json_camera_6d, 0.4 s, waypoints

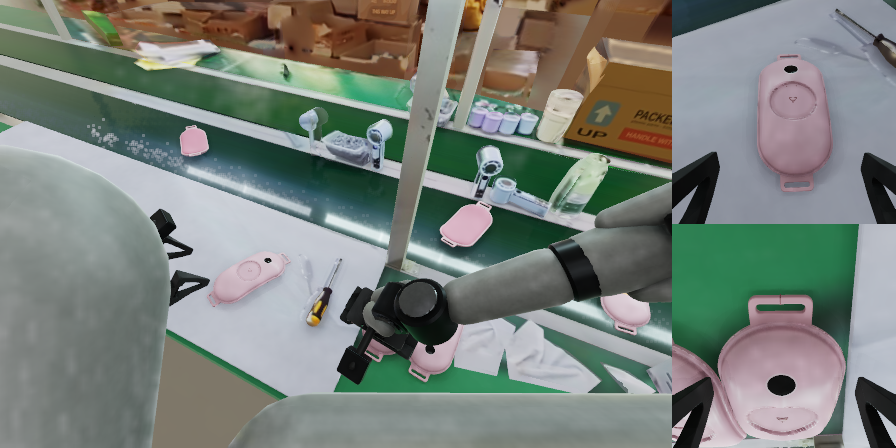R 88 201 629, 15 52 84, -83 -39 39, 89. L -272 82 638, 65 9 75, 58 58 -57, 89. Base. Camera 630, 0 -70 -71
{"right": {"position": [0.088, 0.201, 0.629], "rotation": [-0.532, 0.761, -0.371, -0.834, -0.395, 0.386], "gripper": 0.089}, "left": {"position": [-0.272, 0.082, 0.638], "rotation": [0.487, -0.810, -0.327, 0.582, 0.580, -0.569], "gripper": 0.089}, "base": [0.000, 0.000, 0.000]}

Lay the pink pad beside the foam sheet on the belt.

{"right": {"position": [0.089, 0.209, 0.638], "rotation": [-0.534, 0.760, -0.370, -0.833, -0.397, 0.386], "gripper": 0.090}, "left": {"position": [-0.272, 0.082, 0.638], "rotation": [0.487, -0.810, -0.326, 0.582, 0.580, -0.570], "gripper": 0.090}, "base": [0.000, 0.000, 0.000]}
